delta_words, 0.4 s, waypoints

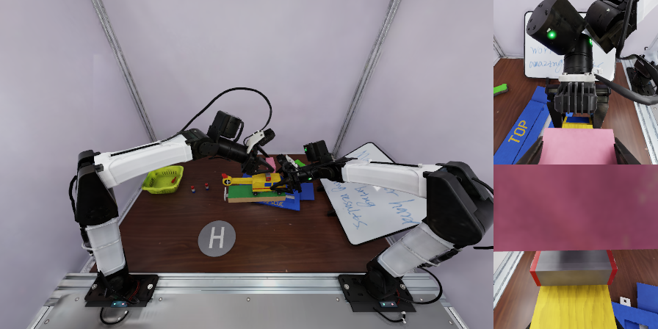R 94 440 438, -94 34 -4, -4 2 100, 44. L 70 348 436, 89 44 5, 6 0 -100, 54. Camera 651, 0 63 78, 100 1 0

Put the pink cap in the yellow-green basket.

R left 1 near 2 tipaway 0 close 44 L left 5 up 18 tipleft 1 close 41
